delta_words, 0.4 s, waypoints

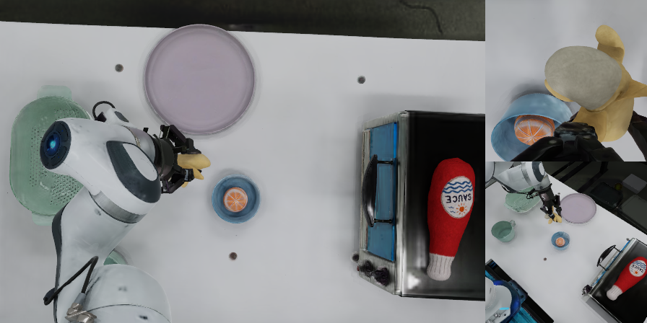R -63 964 45, 42 91 0, 0 0 100, 31. Camera 1063, 4 100 5, 100 -4 0

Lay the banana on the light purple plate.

R right 19 down 2 away 168 ccw 18 close 31
